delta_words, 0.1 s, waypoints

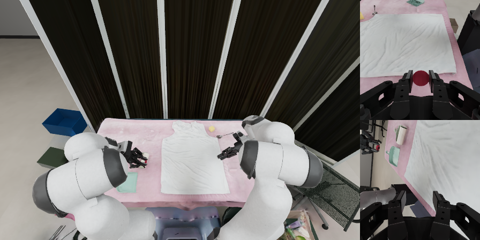R 270 897 531, -80 58 -17, 52 80 28, 45. L -209 913 505, 77 64 2, 2 1 -100, 26. Camera 1085, 1 73 69, 100 -1 0

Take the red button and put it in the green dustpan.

R right 48 down 3 near 3 tipaway 3 ccw 3 tipright 4 L left 31 down 1 near 20 tipleft 6 close 26
